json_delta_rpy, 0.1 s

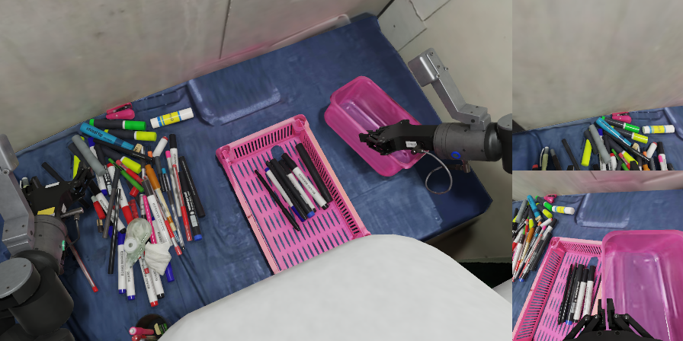R 318 -297 158, 58 46 -67, 26 -89 -39, 2. L 460 205 213, 78 -15 -61, -16 -99 3, 70. Camera 102 29 906, 31 -15 -94, -44 -90 0

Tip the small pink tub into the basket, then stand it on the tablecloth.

{"right": {"position": {"x": -0.7, "y": -8.8, "z": -12.1}, "rotation": {"roll": -5.8, "pitch": -1.0, "yaw": 0.7}, "grip": 0.00}}
